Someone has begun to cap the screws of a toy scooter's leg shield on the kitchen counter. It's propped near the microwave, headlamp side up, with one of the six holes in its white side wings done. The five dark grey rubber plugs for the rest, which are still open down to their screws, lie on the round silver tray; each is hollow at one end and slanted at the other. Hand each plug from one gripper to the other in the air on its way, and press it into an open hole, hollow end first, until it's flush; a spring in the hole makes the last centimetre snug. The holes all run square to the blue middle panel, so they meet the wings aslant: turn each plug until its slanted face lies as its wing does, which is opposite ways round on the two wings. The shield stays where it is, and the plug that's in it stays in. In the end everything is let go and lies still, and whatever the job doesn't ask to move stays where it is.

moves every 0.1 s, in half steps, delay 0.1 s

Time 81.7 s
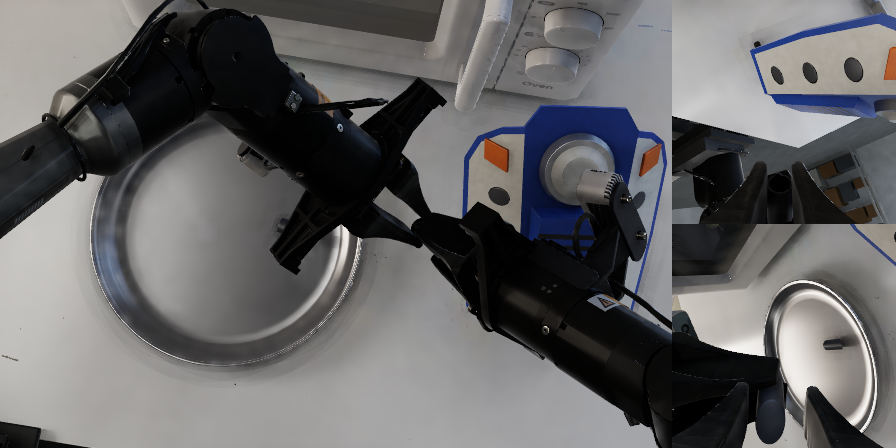C577 R518677288439557555539582458029 L517679291564571471564471571012

hold
hold
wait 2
R500500500500500500479
R500500500500500500479
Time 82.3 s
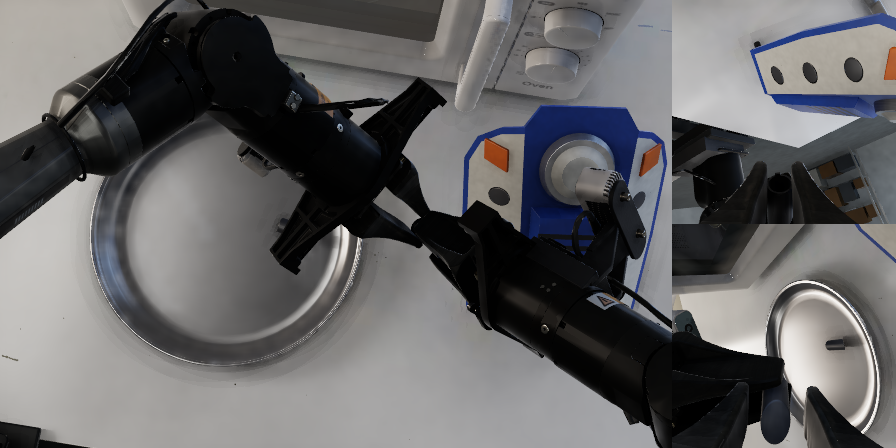C577 R518676288439557555539582459019 L517679291564571471564471571012

R500500500500500500489
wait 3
R500502498500500500505
R500500498
hold
hold
L500500500500500500522
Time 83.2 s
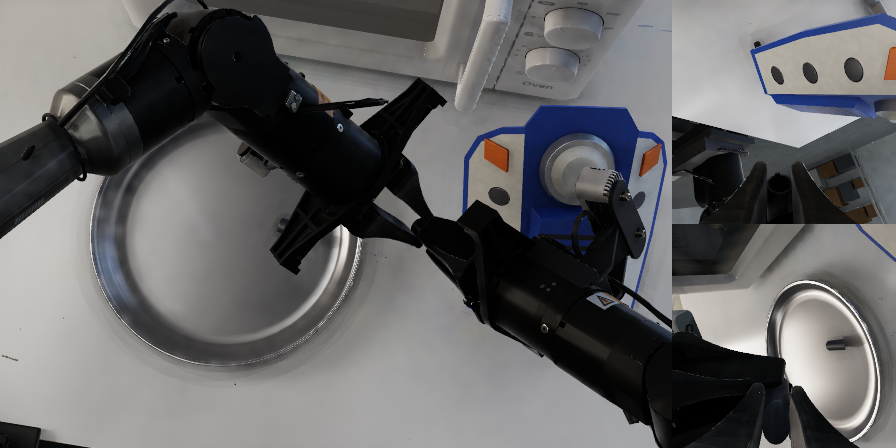C577 R518676288439557555539582459013 L517679291564571471564471571012

L500500500500500500522
L500500498500500500513
hold
hold
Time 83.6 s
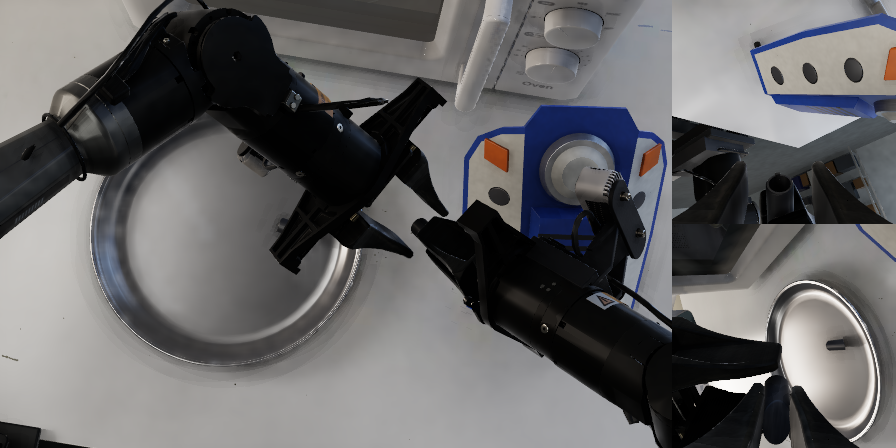C577 R518676288439557555539582459013 L517679291564571471564471571033

hold
R522494488496506501500 L476508512497494509500
R544486476492512499500 L452514525497490517500
R567494476483522497500 L439534525497486529500
R573508479475528494500 L438548517496484535500
R579520488472534493500 L443556508499482539500
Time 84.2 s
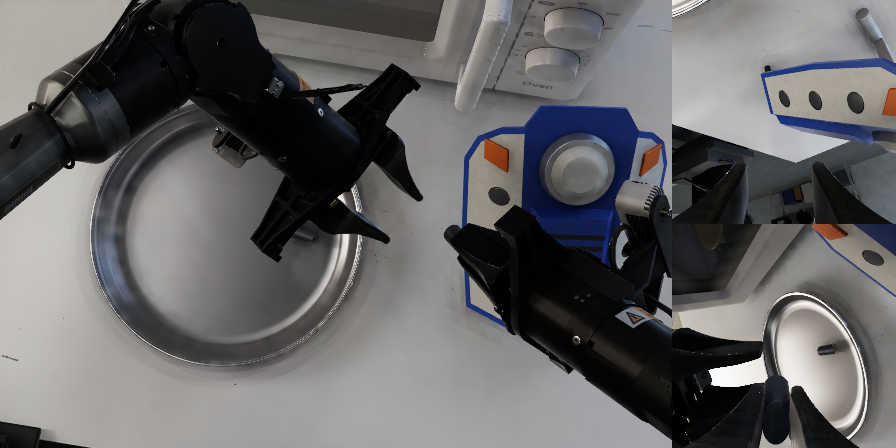C577 R525675286445560558536580451013 L511682295559576473562478575033

R580520494475536494500 L446558505499480541500
R583520498479538494500 L448558507503480540500
R583522498479540494500 L453556508505480538500
R585526497481540493500 L453556510509478537500
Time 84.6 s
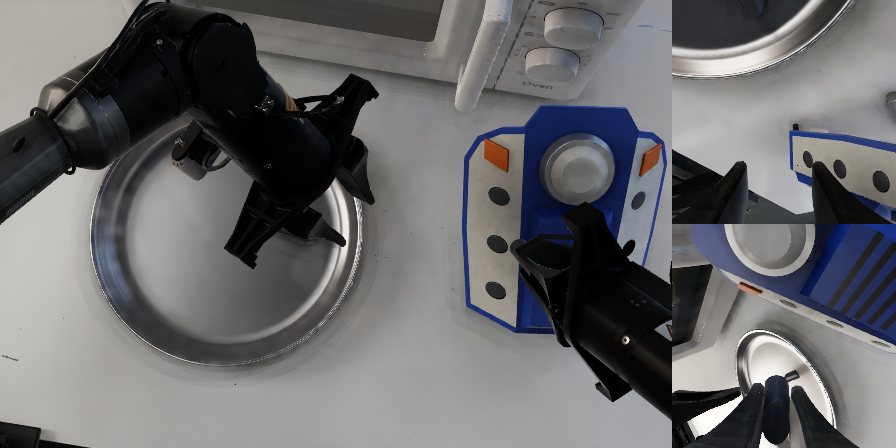C577 R539680285461571558525569432013 L502692296542588478556494583033

R586530495481542495500 L453556512511476537500
R586534493481542495500 L452554517513476536500
R585540489481542495500 L453552519514478536500
R561532491485530497500 L466538514510486525500
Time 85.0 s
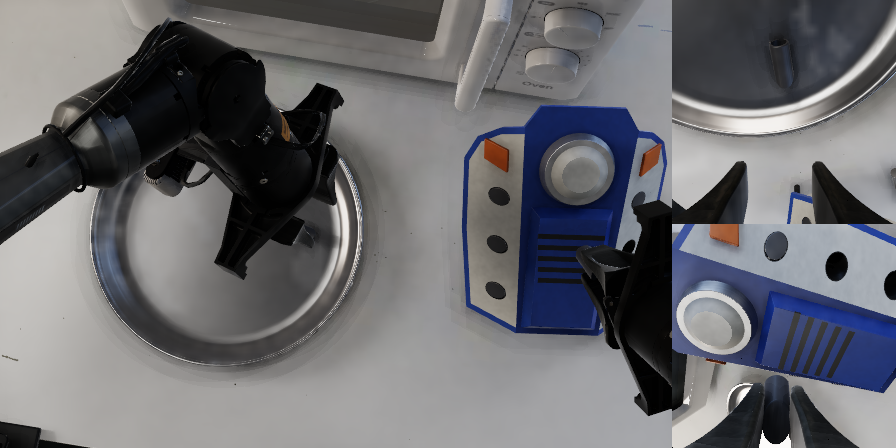C577 R552684284476578558509561421013 L494700299527596487544500590033

R557532488487528496500 L470534511510486523500
R553530489489526496500 L473532511512488520500
R552530487489526496500 L473530511512486520500
R543524490491520495500 L477526510511490516500
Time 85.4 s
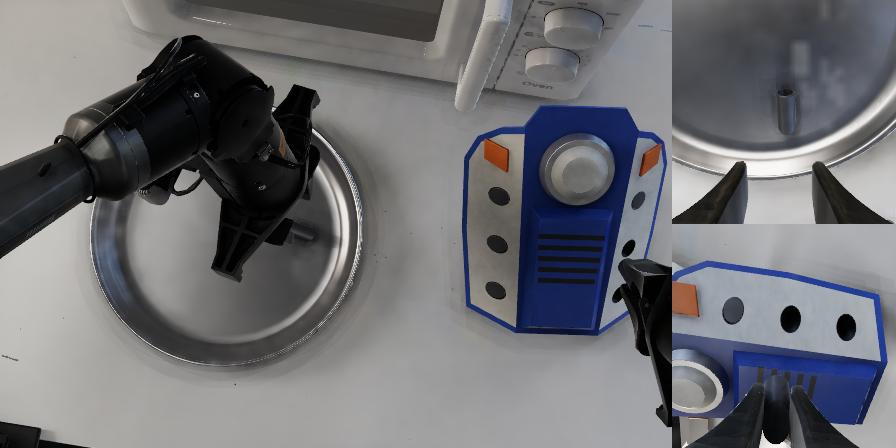C577 R560688283485582556498556417013 L490704300517598493537500593033

R526524499493512497500 L485528507506496509500
R514524508496506499500 L492530503505500505500
R506524511 L496532501
R504522511 L498530500
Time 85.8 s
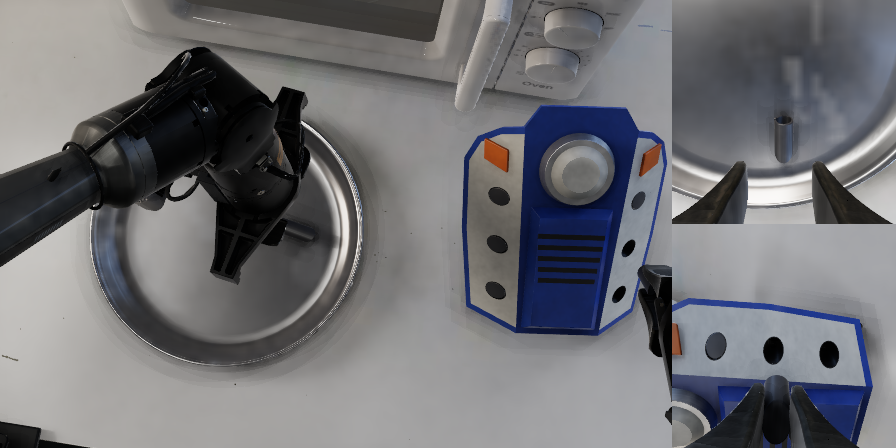C577 R563691283489583554494554416013 L488707301514599496534500594033

R500520512 L500528500
R500520512 L500526500
R500520512 L498526500
R499516508 L498522498
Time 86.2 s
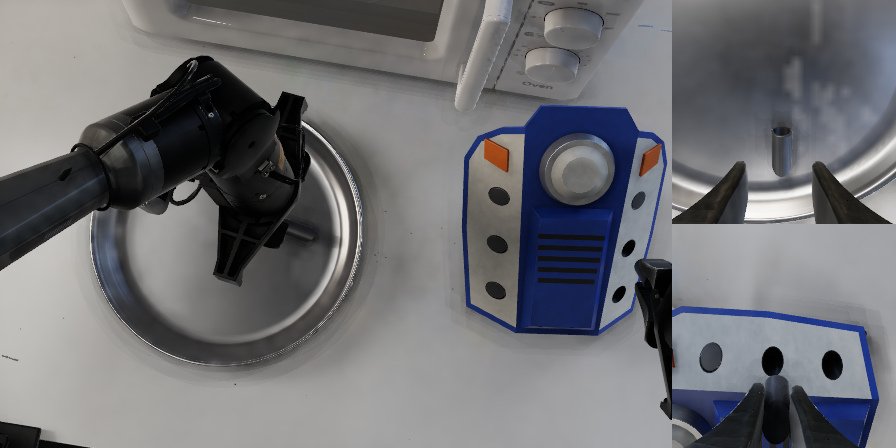C577 R563694285489583554494554416013 L488710301513599496533499594033

R499510504 L498516498
R500506502 L498512498
R500506502 L498508498
R502506500 L498508498
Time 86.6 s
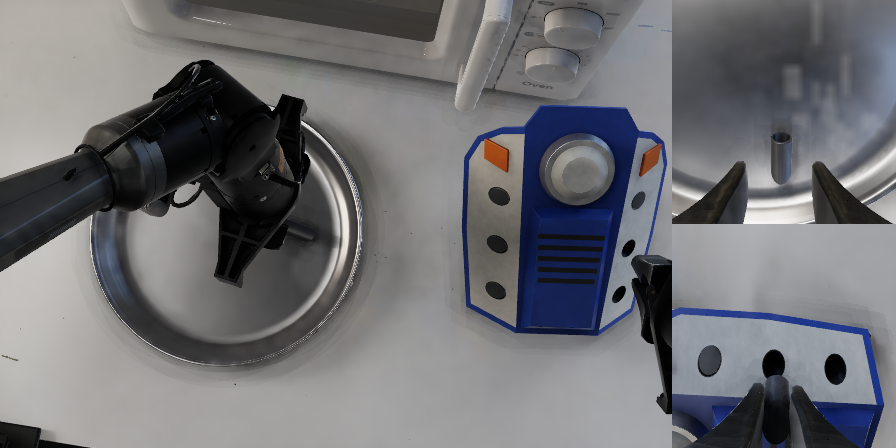C577 R563695285489583554494554416013 L488712301513599496533499594033

R502506500 L500506498
L500504500
hold
hold
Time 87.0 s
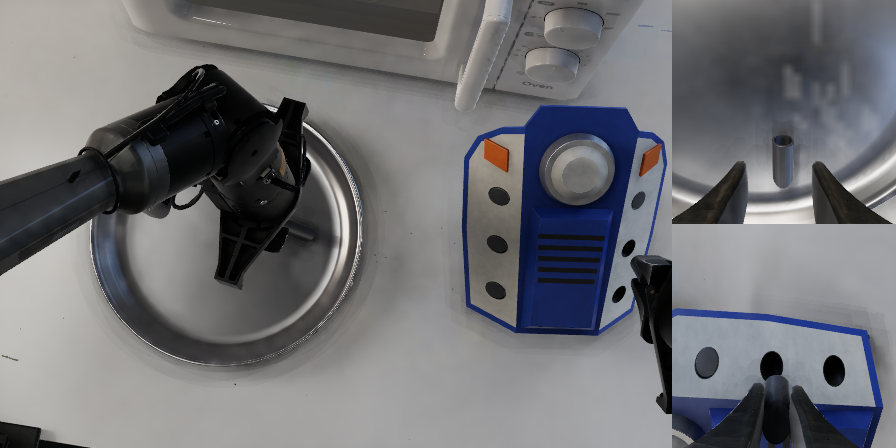C577 R563695285489583554495554416013 L488712301513599496534499594033

hold
hold
R501504504501500504500 L500506500
R501508508499500508500 L500512500
R504508509501500508500 L500512500
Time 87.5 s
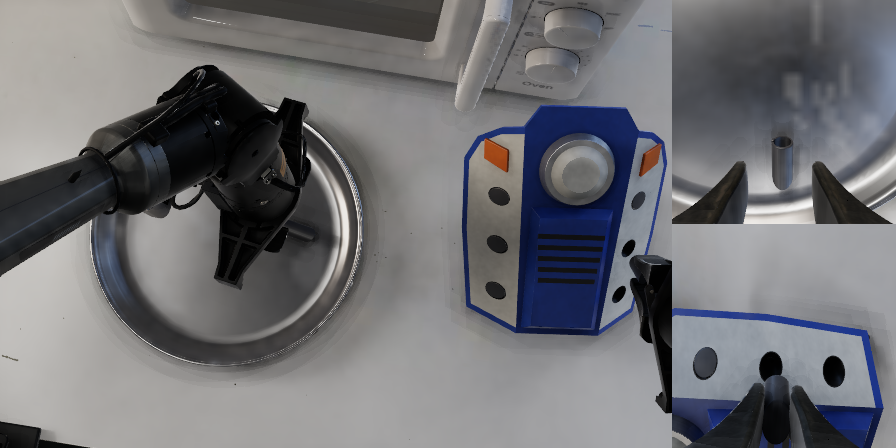C577 R563696286488583554494554416013 L488713301513599497534499594033

R502508510 L502512502
R500508510 L502512502
R499508508 L502510502
R499510508 L502512500
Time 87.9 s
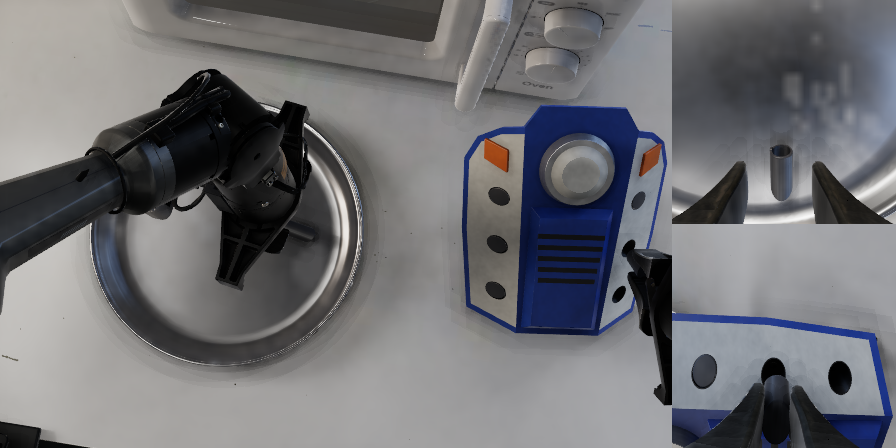C577 R563698288486583554493554416013 L488715301512599497535499594033

R497510509 L504514499498502500500
R497508507 L504512499
R495506505 L502512502
R493506505 L504512501
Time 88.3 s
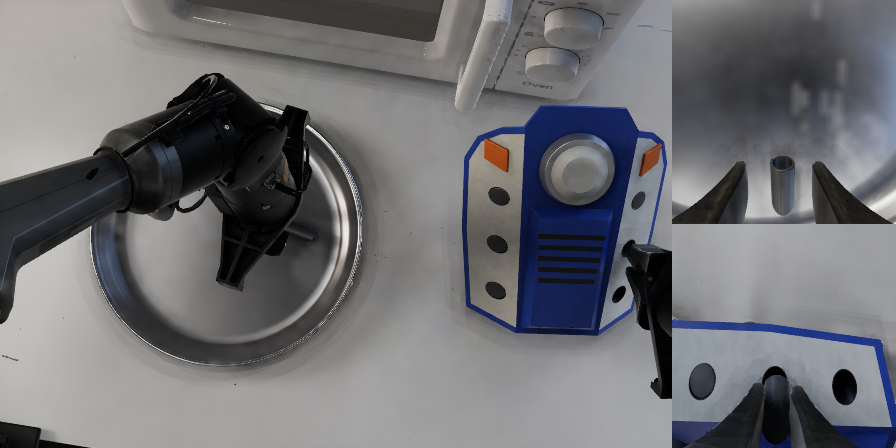C577 R563699289486583555492554416013 L488718301511599496536500593033

R494504503 L505508503
R497506505 L504510501
R499508504 L502512500
R499506504 L502510500
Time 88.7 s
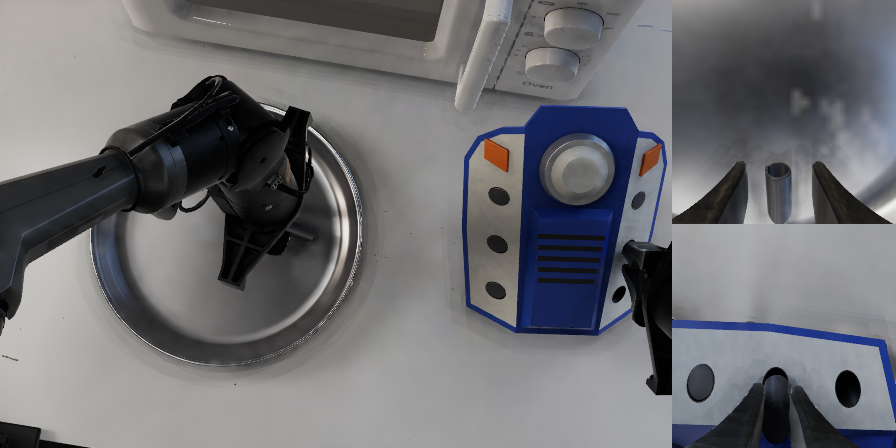C577 R563700289486583555492554416013 L488719302511599496536499593033

R501508506 L502512498
R501512508 L502512498
R501510506 L502510498
R501506504 L504506497
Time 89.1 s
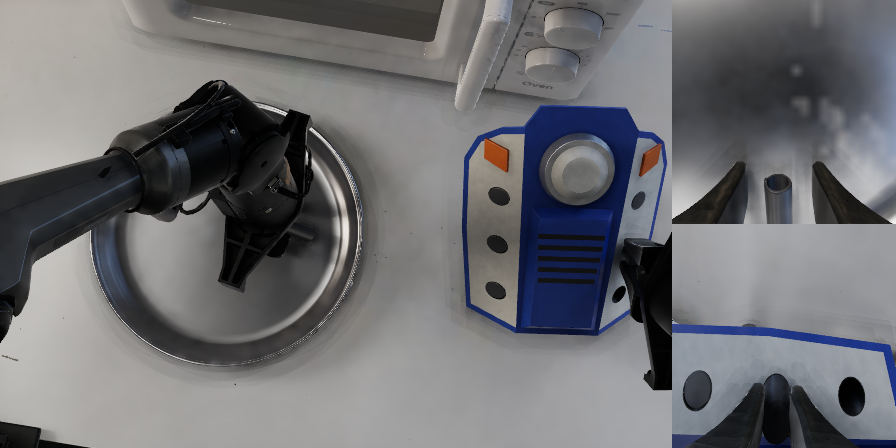C577 R563702291486583555492554416013 L488721302511599497537499593033

L504502499
L504502499
L504502497
L504502499
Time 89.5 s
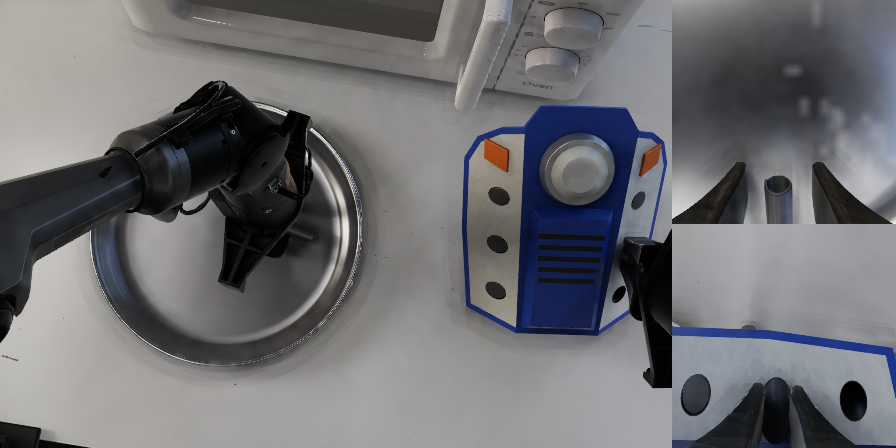C577 R563702291486583555492554416013 L488721302511599497537499593033

L504502499
hold
L500500500500500500500
hold
hold
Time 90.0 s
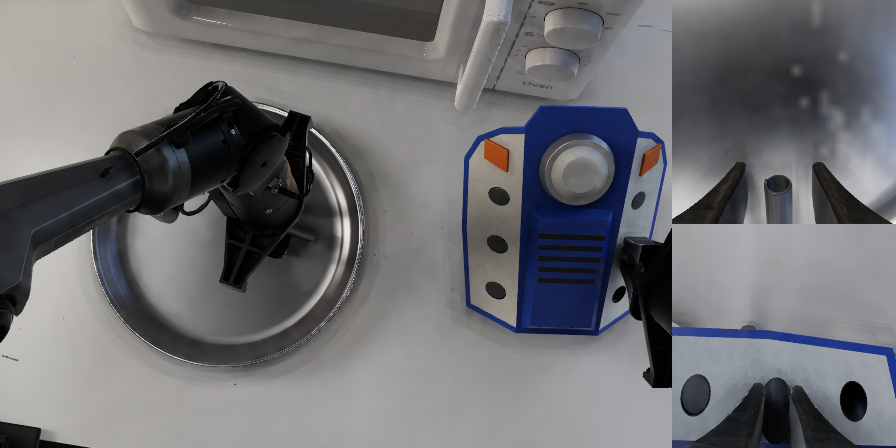C577 R563702291486583555493554416013 L488721302512599496536499593033

hold
R500500500500500500514 L500500498500498500475
R500500500500500500511 L500500498500496500475
R497494496500500500506 L498502498500496500487
R495490493
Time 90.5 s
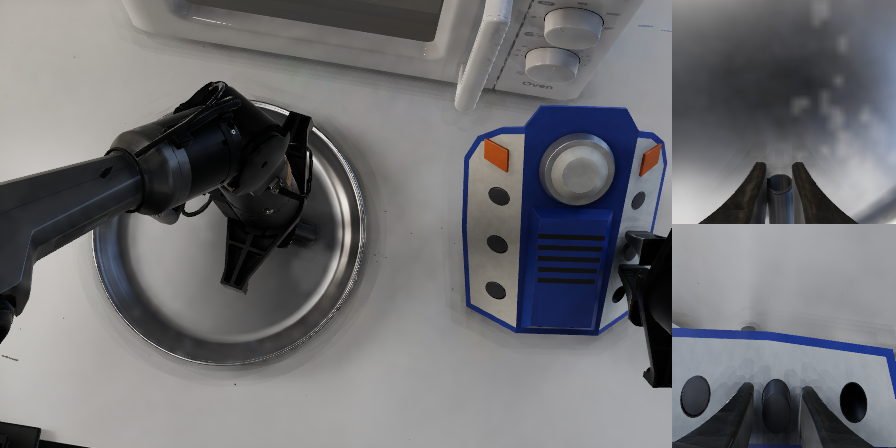C577 R563702291486583555492554416024 L488721301512599496536499593013

R494486491
R492482489502498500500
R488480488 L498500498500498500505
R488484490
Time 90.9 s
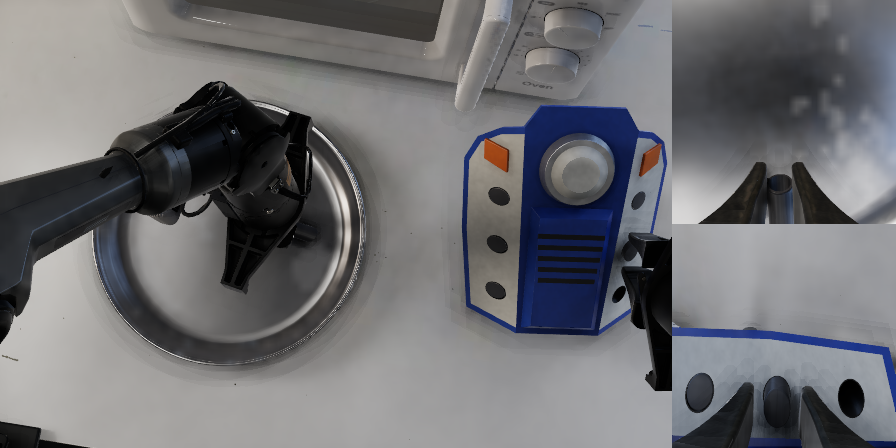C577 R563700290488582555493555417024 L488721301512599496536499593013

R490490492
R493492495
R493494495
R493494497
